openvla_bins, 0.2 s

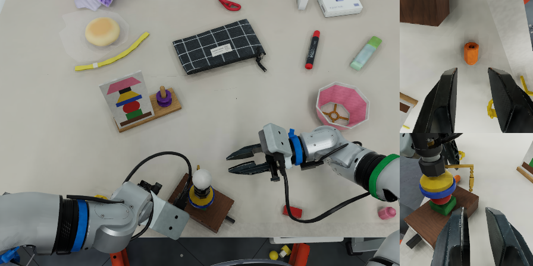R 64 59 606, -95 24 20, -13 -89 43, 21. L -111 140 621, -7 21 97, -46 86 -22, 29. Camera 671, 0 -44 -90

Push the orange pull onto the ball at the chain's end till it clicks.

128 128 128 128 128 129 61 128 128 128 128 128 128 87
